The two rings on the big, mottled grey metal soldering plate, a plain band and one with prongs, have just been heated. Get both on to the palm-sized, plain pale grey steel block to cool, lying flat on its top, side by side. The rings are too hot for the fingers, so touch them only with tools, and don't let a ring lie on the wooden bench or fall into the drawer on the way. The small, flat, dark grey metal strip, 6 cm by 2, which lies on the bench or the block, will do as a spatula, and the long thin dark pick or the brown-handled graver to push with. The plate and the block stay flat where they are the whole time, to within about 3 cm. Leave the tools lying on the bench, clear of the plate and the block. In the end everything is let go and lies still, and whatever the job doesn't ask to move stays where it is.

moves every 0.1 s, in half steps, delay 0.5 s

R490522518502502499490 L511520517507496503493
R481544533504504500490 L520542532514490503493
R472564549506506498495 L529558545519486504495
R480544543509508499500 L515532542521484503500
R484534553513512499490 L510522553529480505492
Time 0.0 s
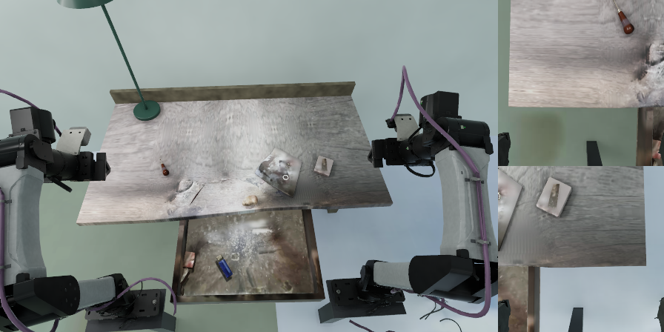C555 R592646359495588548600503504090 L394647350497589545600501504090

R484536560516514499490 L512522559534478505492
R477554564513512499494 L519540559532478506495
R482546554510510501500 L515524552528482503500
R484544557512512500490 L511518557531480504492
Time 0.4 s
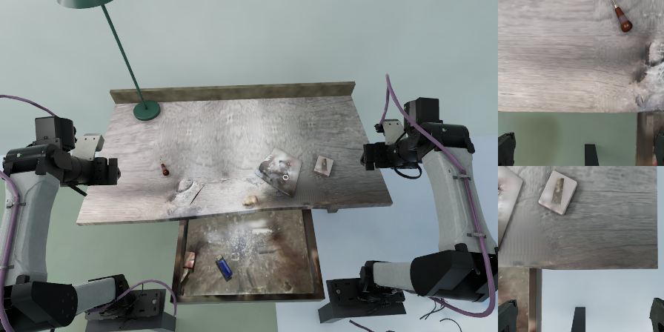C555 R587656363495589545600503505081 L399658353496589546600502505083

R482544561514512500490 L511520562534478505492
R474556564513512499495 L517538563535476506500
R481544552512510500500 L513526554528480503500
R482542557513512499490 L511526557528478503492
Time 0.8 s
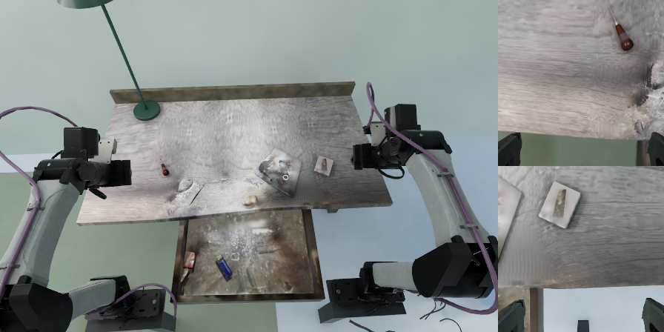C555 R583664369497588548600503501071 L403666359491584554599504511076

R481542560514512500490 L512524563533478503492
R474556567513512499494 L518540565534476505500
R481548552509510499500 L513530551527480504500
R481546552512510500490 L511524555531478504492
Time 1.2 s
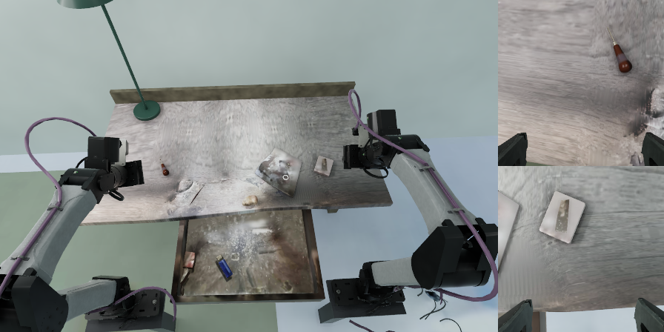C555 R580673376499586551600502498062 L407674365485578561598506517069

R482544557514512500490 L512520559535478503492
R474556564514512500495 L518536562535478503500
R480548551511510498500 L513528546527482502500
R485548543511510498495 L513522551530480502493
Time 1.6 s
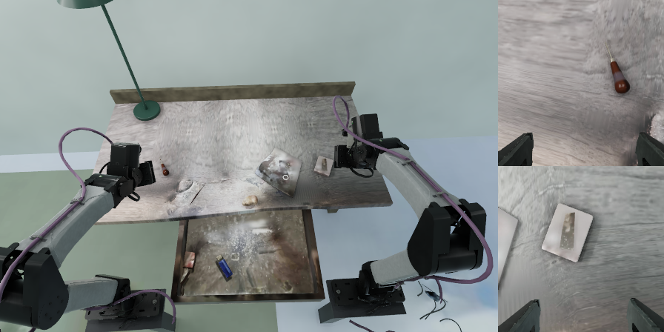C555 R576682383501585553600502495052 L411682372478571567597507524062

R489546538512508500495 L515520557534478502493
R489558538512508500500 L522538560535478503495
R491570527507506500500 L518552550531480504500
R494566520507506500500 L509542540530480502500
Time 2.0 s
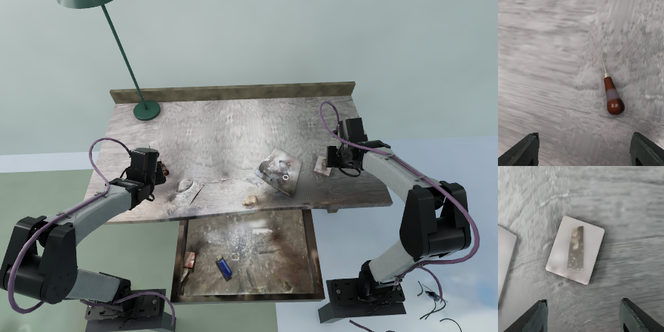C555 R572691391504583556600501491042 L415691380471563572595506532053

R496552517507504500500 L503530531528482499500
R499534517509504499500 L499514524523486499500
R498516515509504499500 L498512515518490498500
R498506511507502500500 L496512509513492499500
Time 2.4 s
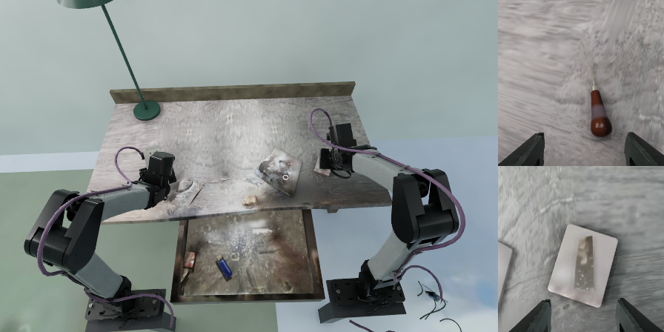C555 R570702394505582557599501489039 L419701387465555576592506538047

R498504508 L496518505509494499500
R499506503 L497522499506494498500
R500508500 L496522498504496500500
R500508500 L496520498
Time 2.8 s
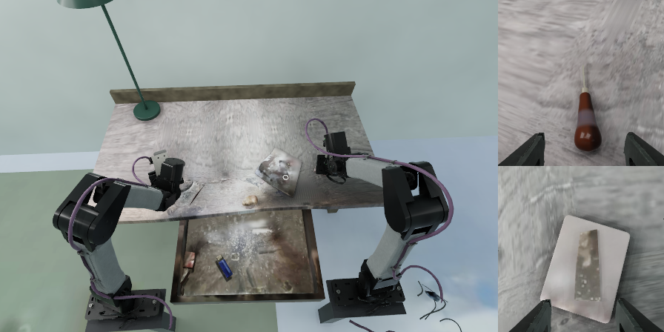C555 R570707395505581559599502488039 L420706391462549579590503543047

R500508500 L496520498
R500508500 L496522498
R500508500 L495518496
R500508500 L495514496
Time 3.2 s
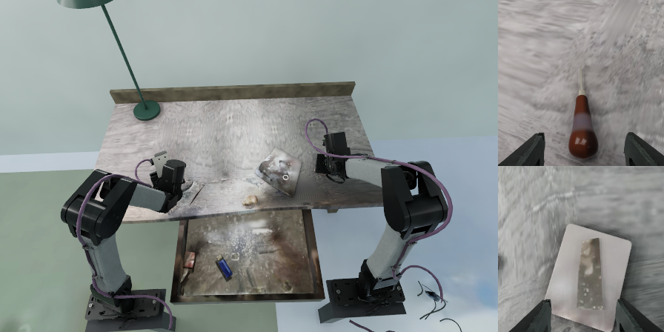C555 R570706396505580560599502488039 L420708391461547579590501543047

R500508500 L497508495
R500508500 L495506496
R501508497 L494506494
R499504498 L496508493
